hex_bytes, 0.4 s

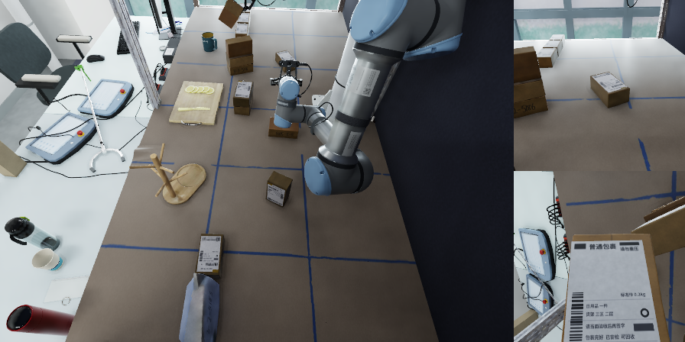R -109 618 1413, -57 76 -33, 82 54 -17, 79. L 149 798 1092, 5 50 86, 100 -1 -5, 87. Camera 1003, 1 82 57, 100 -1 0

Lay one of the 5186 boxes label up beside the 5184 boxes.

8A175071782C8867EE8F8800800800800800800000
